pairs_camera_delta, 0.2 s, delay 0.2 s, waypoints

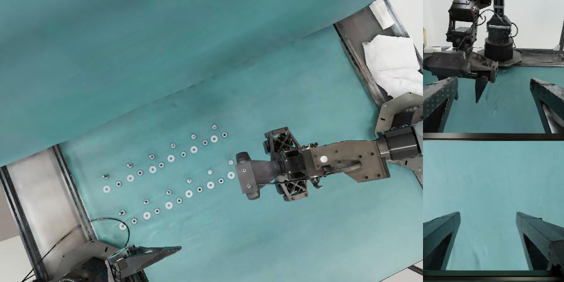R 155 58 655, -8 12 99, -27 -96 9, 49. L -45 209 434, 89 -45 2, 45 89 -10, 62. Camera 760, 0 -11 -99

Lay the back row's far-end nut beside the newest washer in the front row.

R: position x=+78 y=-16 z=+3 rotation rx=-1.7 ry=-5.8 rz=-9.4 grip=+1 | L: position x=+0 y=+0 z=-1 rotation rx=+0.2 ry=+0.0 rz=+0.0
